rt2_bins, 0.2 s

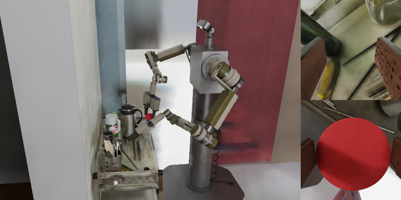R 381 -107 207, 9 -15 -98, 59 -79 18, 71. L 527 123 149, 78 -8 -62, -41 -82 -41, 46. Camera 552 1717 1000, -9 -93 -34, -100 10 0

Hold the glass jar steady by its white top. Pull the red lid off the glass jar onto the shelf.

0 108 96 101 139 127 114 82 119 142 115 172 169 109 176
